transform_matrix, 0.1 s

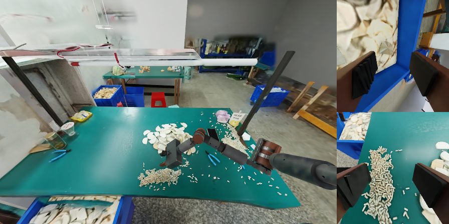R 506 39 132, 1 68 -74, 100 -1 0, 60. L 157 452 1, 1 -67 -74, 0 -74 67, 45. Base. Camera 150 -2 786, 79 0 -61, 0 -100 -1
right matrix: 0.006 1.000 0.006 0.506 0.737 -0.009 0.676 0.039 0.676 0.000 -0.737 0.132; gripper: 0.060
left matrix: 1.000 0.001 0.005 0.157 0.005 -0.739 -0.674 0.452 0.003 0.674 -0.739 0.001; gripper: 0.045
base: 0.000 0.000 0.000

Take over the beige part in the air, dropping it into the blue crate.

right matrix: 0.007 1.000 0.006 0.506 0.737 -0.009 0.676 0.039 0.676 0.000 -0.737 0.132
left matrix: 1.000 -0.001 0.010 0.158 0.006 -0.737 -0.676 0.455 0.008 0.676 -0.737 0.004; gripper: 0.066
base: 0.000 0.000 -0.001
